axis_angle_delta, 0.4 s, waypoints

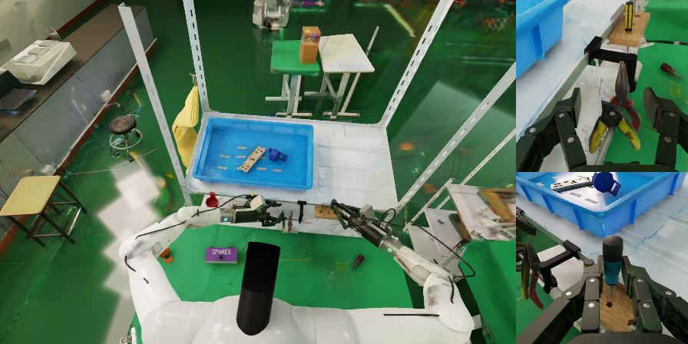R 516 -327 336, 76 63 -20, 65 -76 7, 20. L 511 -108 276, 31 -90 -31, -95 -30 -5, 65. Camera -117 1 1281, 65 1 -76, 4 -100 3

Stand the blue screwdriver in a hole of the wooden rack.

right position: -0.1 -0.1 -0.3; rotation: 0.89 0.28 -0.36 1.6; gripper: 0.0
left position: 0.0 0.0 0.0; gripper: 6.6
